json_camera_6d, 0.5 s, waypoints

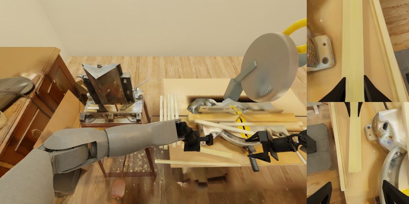R 436 210 688, -64 33 69, 21 -80 57, 68. L 232 241 790, 56 58 59, -22 79 -58, 23. Base. Head 0 56. Camera 823, 1 -58 -81
{"right": {"position": [0.436, 0.210, 0.688], "rotation": [-0.742, -0.506, -0.439, 0.206, -0.796, 0.569], "gripper": 0.068}, "left": {"position": [0.232, 0.241, 0.790], "rotation": [0.800, -0.196, -0.567, -0.216, 0.788, -0.577], "gripper": 0.023}, "base": [0.000, 0.000, 0.000], "head": [0.000, 0.974]}

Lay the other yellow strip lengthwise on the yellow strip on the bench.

{"right": {"position": [0.436, 0.211, 0.688], "rotation": [-0.746, -0.504, -0.435, 0.205, -0.796, 0.570], "gripper": 0.070}, "left": {"position": [0.233, 0.240, 0.806], "rotation": [0.800, -0.196, -0.567, -0.216, 0.788, -0.577], "gripper": 0.000}, "base": [0.000, 0.000, 0.001], "head": [0.000, 0.973]}
